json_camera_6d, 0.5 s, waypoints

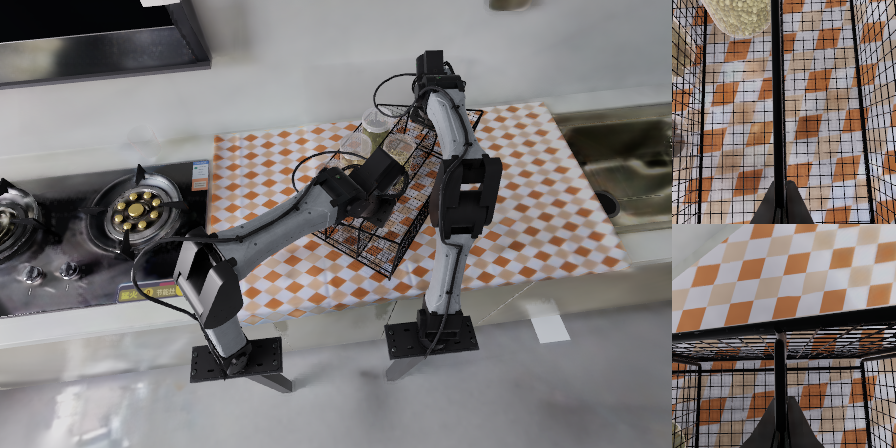R 263 -263 945, 34 -1 94, 83 47 -30, 3. L 92 -41 818, 32 1 95, 83 48 -29, 3. Camera 891, -2 -48 -88
{"right": {"position": [0.263, -0.263, 0.945], "rotation": [0.443, -0.881, -0.165, 0.830, 0.473, -0.296], "gripper": 0.003}, "left": {"position": [0.092, -0.041, 0.818], "rotation": [0.455, -0.879, -0.145, 0.831, 0.477, -0.287], "gripper": 0.003}}

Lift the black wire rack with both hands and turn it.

{"right": {"position": [0.260, -0.282, 0.947], "rotation": [0.452, -0.849, -0.274, 0.835, 0.511, -0.206], "gripper": 0.000}, "left": {"position": [0.103, -0.058, 0.821], "rotation": [0.397, -0.879, -0.265, 0.844, 0.463, -0.272], "gripper": 0.000}}
